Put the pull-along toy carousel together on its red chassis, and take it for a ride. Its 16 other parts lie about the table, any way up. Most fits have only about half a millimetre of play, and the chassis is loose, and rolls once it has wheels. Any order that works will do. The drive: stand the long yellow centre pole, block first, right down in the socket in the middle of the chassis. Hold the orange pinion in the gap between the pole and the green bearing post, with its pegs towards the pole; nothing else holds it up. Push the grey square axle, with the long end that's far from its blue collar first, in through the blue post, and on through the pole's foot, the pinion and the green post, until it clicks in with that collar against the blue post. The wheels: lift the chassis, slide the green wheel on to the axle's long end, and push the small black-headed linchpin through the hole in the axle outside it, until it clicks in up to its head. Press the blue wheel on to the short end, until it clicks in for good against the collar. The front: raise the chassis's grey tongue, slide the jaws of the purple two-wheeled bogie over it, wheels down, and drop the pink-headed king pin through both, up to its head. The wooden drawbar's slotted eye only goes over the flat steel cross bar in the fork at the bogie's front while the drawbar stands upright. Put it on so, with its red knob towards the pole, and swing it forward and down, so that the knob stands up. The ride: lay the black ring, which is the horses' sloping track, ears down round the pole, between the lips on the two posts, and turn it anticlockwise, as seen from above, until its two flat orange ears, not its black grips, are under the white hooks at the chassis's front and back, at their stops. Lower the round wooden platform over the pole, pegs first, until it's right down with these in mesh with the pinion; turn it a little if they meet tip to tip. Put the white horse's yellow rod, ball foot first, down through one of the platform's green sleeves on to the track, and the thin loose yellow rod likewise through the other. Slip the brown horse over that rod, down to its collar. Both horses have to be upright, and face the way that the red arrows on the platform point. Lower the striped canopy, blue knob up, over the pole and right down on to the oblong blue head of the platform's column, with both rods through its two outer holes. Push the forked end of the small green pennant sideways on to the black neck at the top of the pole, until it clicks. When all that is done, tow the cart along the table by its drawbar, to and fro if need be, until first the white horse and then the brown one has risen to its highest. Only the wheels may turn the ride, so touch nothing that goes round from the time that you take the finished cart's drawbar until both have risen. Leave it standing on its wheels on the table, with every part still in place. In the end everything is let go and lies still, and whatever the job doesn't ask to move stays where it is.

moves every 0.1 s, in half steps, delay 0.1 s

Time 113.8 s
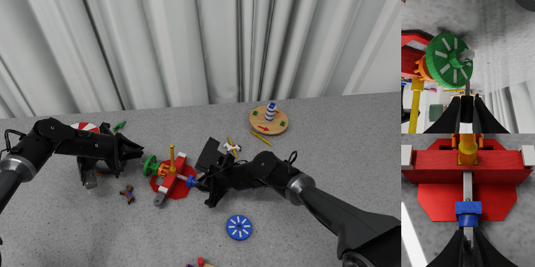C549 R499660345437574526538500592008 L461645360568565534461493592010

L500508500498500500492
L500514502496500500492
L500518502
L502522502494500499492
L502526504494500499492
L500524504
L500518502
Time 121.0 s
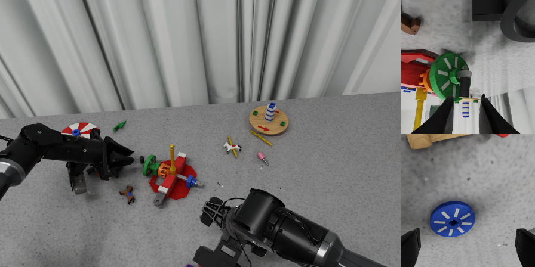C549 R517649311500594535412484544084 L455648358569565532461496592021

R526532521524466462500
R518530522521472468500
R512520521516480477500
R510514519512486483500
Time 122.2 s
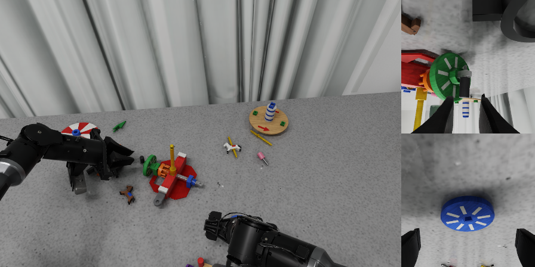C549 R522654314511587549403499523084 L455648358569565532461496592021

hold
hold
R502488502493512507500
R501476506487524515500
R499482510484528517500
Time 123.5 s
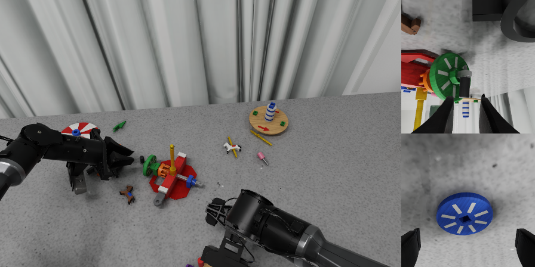C549 R522655316510593536409493541084 L455648358569565532461496592021

R496492500497506506500
R498492498497506506500
R498494498500506504500
R500496498
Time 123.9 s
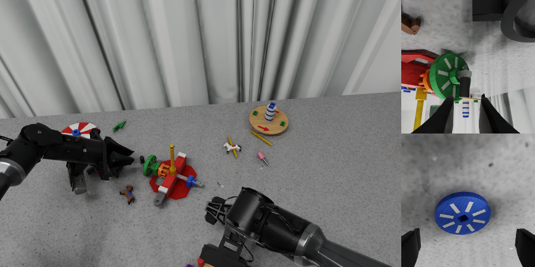C549 R521655316509593536410493543084 L455648358569565532461496592021

R500496500
R500496500
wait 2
R501488494509486493500
R503478490515474485500
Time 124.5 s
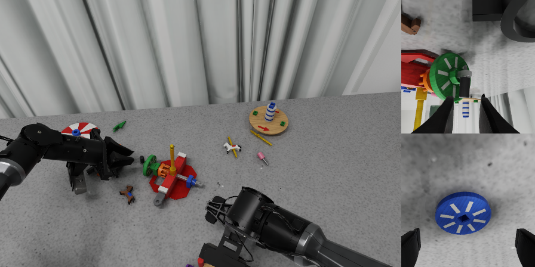C549 R521654316509593536411492544084 L455648358569565532461496592021

R505482490520468482500
R507492491520468478500
R507512495514474481500
R504524498509478485500
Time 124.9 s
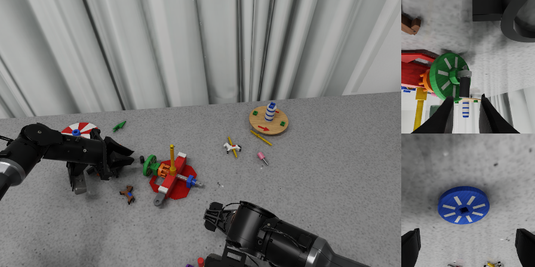C549 R521651314510589545405495531084 L455648358569565532461496592021

R504522500507486489500
R500514502505490492500
R500506502505492494500
R500506502502494496500
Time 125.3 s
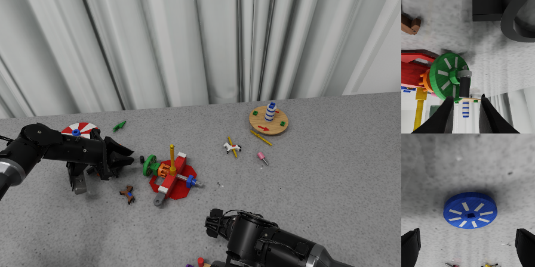C549 R522654314512587547404499526084 L455648358569565532461496592021

R500506502502494496500
R500506504502494496500
R500504502502494496500
hold
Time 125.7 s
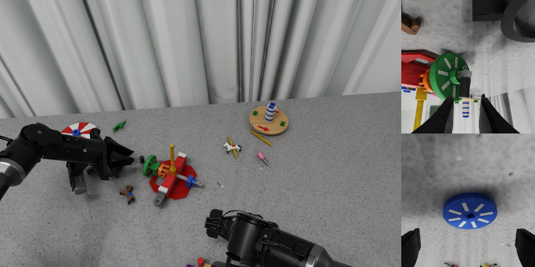C549 R522654314512587548403499525084 L455648358569565532461496592021

hold
hold
hold
hold
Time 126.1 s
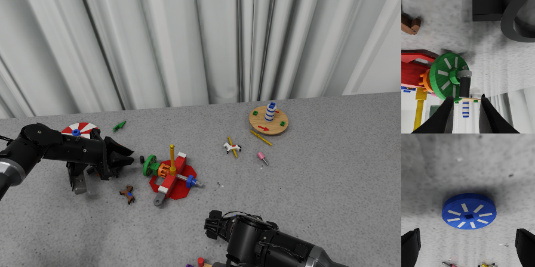C549 R522654314512586549403500523084 L455648358569565532461496592021

hold
R502490504493514509500
R501478508486528517500
R499478510482532520500
R497486508480532520500
R498504504485524515500
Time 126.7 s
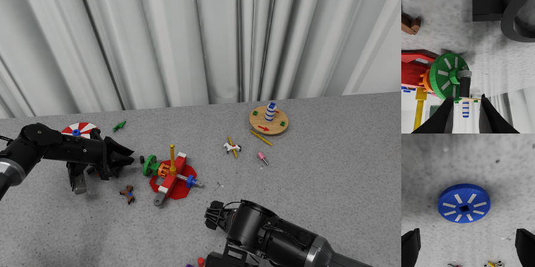C549 R522652316510590543406493534084 L455648358569565532461496592021

R498512502489516509500
R496516502491512507500
R496514502491512507500
R498510500493510505500
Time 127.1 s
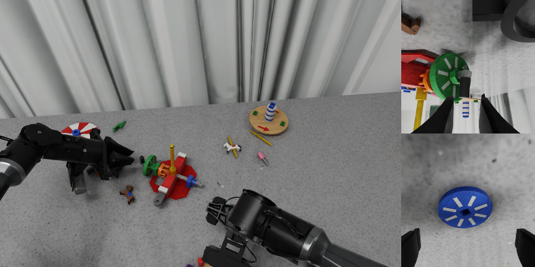C549 R522654316510592537409493541084 L455648358569565532461496592021

R496504500495508506500
R496502500497506506500
R496502500497506506500
R496502500497506506500
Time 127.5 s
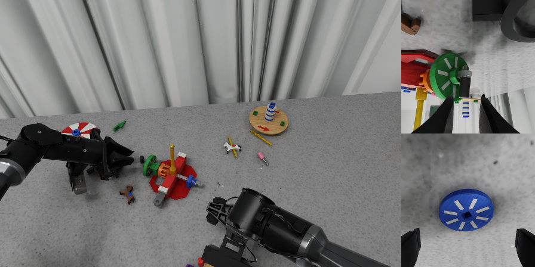C549 R522654316510593536410493542084 L455648358569565532461496592021

R496500500498506504500
hold
hold
R498496502
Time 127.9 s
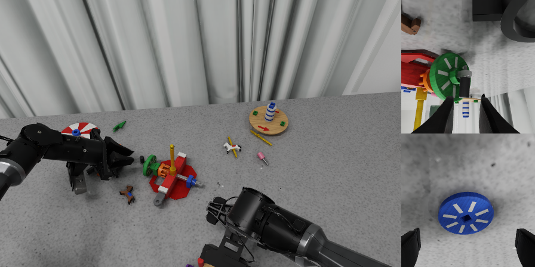C549 R522655316510593535411493544084 L455648358569565532461496592021

hold
hold
hold
hold
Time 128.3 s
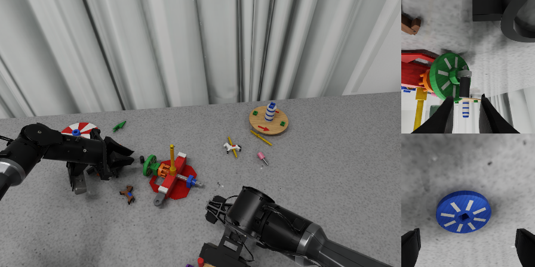C549 R521654316509593535411492544084 L455648358569565532461496592021

hold
R501490494509486493500
R501480490517474486500
R503482488520468482500
R507488489520466480500
R507502493514474483500
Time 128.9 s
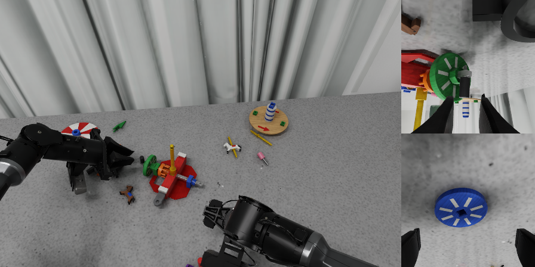C549 R521652315510590542406494534084 L455648358569565532461496592021

R506510497509482487500
R504514498507486493500
R502512498507488495500
R502508500507490495500
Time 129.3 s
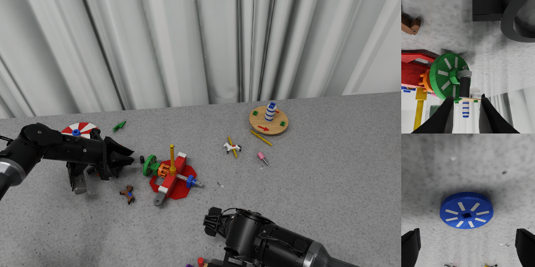C549 R522654314511588546404498527084 L455648358569565532461496592021

R502502500504492496500
R504500500504494496500
R504498498504494496500
R502500498504494496500
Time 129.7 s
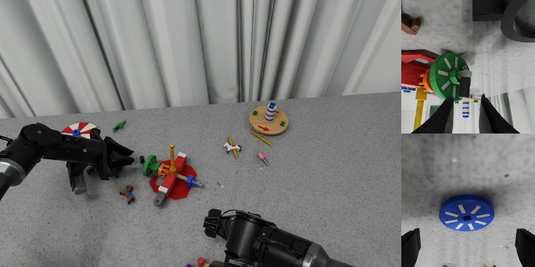C549 R522655314511587547403499526084 L455648358569565532461496592021

R504498500504496496500
R502498500
hold
hold
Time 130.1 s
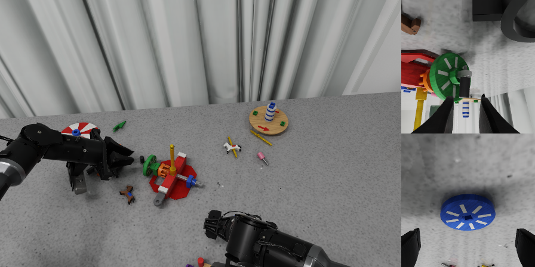C549 R522654314512587549403500524084 L455648358569565532461496592021

hold
hold
hold
R502490504493512509500
R501478508484526517500
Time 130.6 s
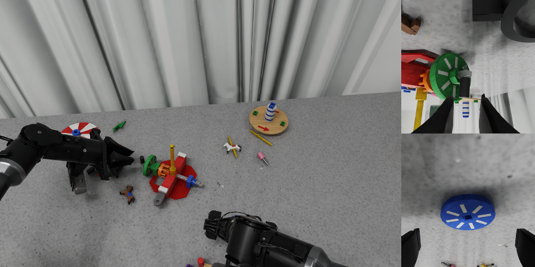C549 R522654314512587549403499524084 L455648358569565532461496592021

R499478510482532520500
R497486508480530518500
R500512504481522512500
R498526504483518508500
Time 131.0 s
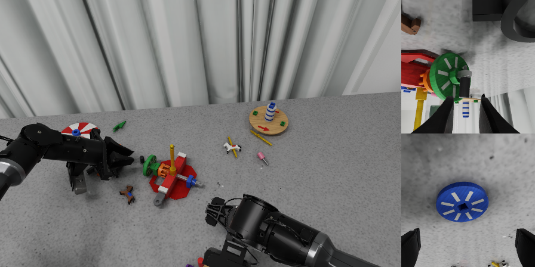C549 R522651316509591540409491540084 L455648358569565532461496592021

R496522502489510505500
R496514502494506503500
R496508500496504504500
R496506500496504504500
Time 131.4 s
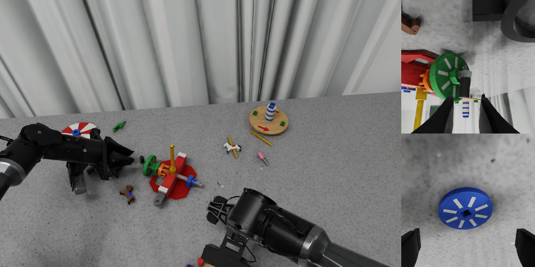C549 R522653316510592537410492543084 L455648358569565532461496592021

R496506500496504502500
R496508500496504502500
R496506500
R496502500
hold
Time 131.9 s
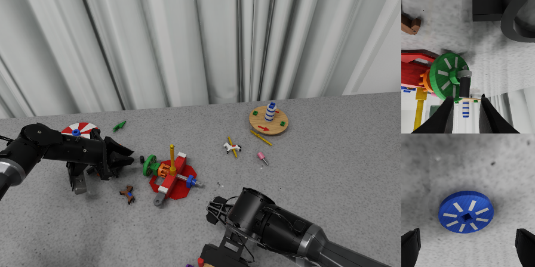C549 R522654316510593535411492545084 L455648358569565532461496592021

R498498502
R498496502
hold
hold
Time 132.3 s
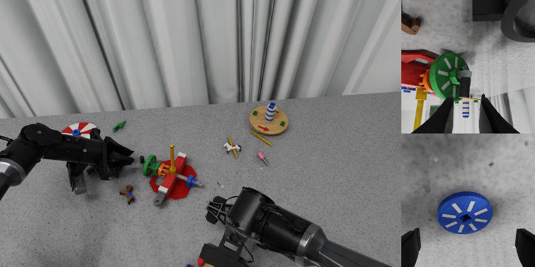C549 R521654316509593535411492545084 L455648358569565532461496592021

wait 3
R501490494507486493500
R501480490515474485500
R503482490520466482500
R507488489520466480500
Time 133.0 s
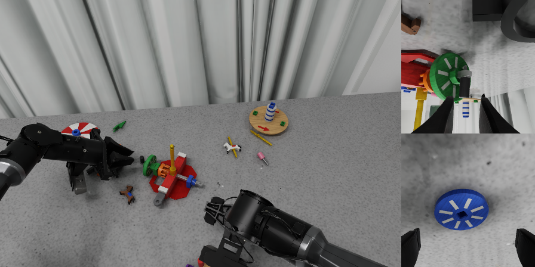C549 R521653316509591540408493539084 L455648358569565532461496592021

R507502493516474483500
R506508497511482489500
R504512498507486493500
R502512498507490495500
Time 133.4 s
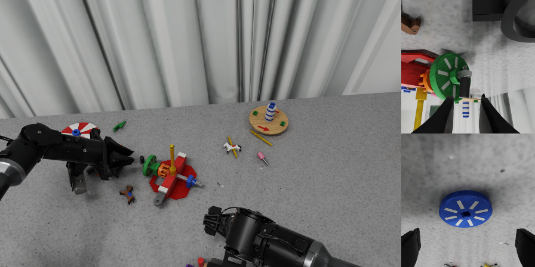C549 R521653314511588546404498527084 L455648358569565532461496592021

R502506498505492494500
R504502500504494496500
R504500500504494496500
R504500500504494496500
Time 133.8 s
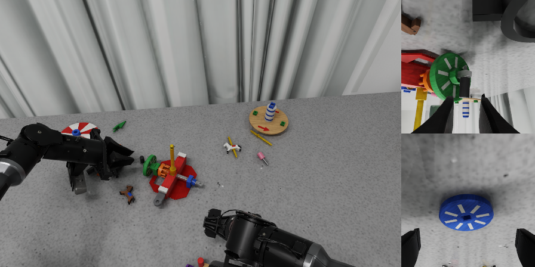C549 R521654314511588547403498526084 L455648358569565532461496592021

R504500500504494496500
R504500500504496496500
hold
hold
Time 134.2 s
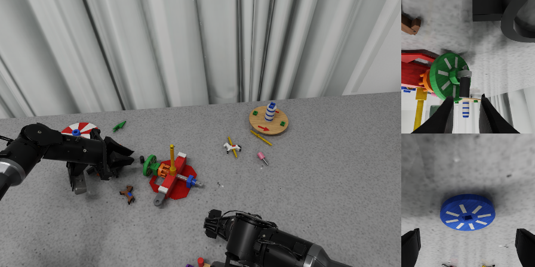C549 R522655314512587548403500524084 L455648358569565532461496592021

hold
hold
hold
hold
